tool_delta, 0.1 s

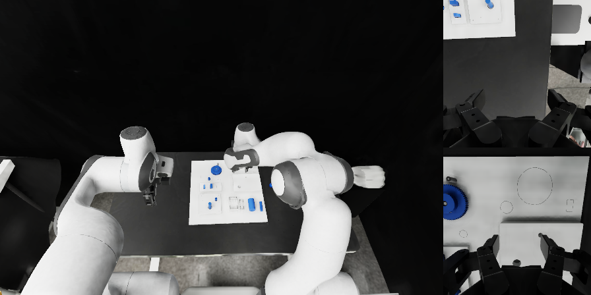R 119 1014 710, 1 100 2, 100 -1 5, 56. L -234 786 438, -1 100 -2, 1 -2 -100, 85. Camera 1093, 2 76 65, 100 -2 0

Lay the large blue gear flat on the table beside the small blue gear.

R518465498500498500500
